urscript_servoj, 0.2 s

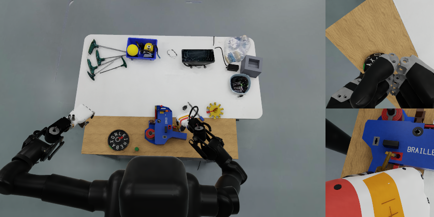R joints 21 -13 53 99 -109 48 -39, 336 -109 102, -33 42 -85, 94 25 -25, 20, tips -40 129 183, -44 173 202, -46 125 145, -65 132 133, -87 137 128. L joints -58 79 5 -97 107 4 -10, 340 371 188, -10 -18 -98, 87 -50 0, 20, tips 36 109 196, 39 165 208, 41 119 149, 61 124 139, 84 127 136. Camera 79 -25 1306, 29 1 -96, 4 -100 0
servoj([0.3723, -0.2328, 0.9318, 1.7363, -1.9109, 0.8388, -0.6769]) # right
rq_move(201) # right
set_thumb([-0.040, 0.129, 0.183]) # right
set_index([-0.044, 0.173, 0.202]) # right
set_middle([-0.046, 0.125, 0.145]) # right
set_ring([-0.065, 0.132, 0.133]) # right
set_little([-0.087, 0.137, 0.128]) # right
servoj([-1.0069, 1.3751, 0.0917, -1.6922, 1.8726, 0.0761, -0.1780]) # left
rq_move(204) # left
set_thumb([0.036, 0.109, 0.196]) # left
set_index([0.039, 0.165, 0.208]) # left
set_middle([0.041, 0.119, 0.149]) # left
set_ring([0.061, 0.124, 0.139]) # left
set_little([0.084, 0.127, 0.136]) # left

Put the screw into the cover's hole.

servoj([0.3440, -0.2059, 1.0213, 1.7313, -1.7827, 0.8649, -0.6879]) # right
rq_move(255) # right
rq_move(190) # left
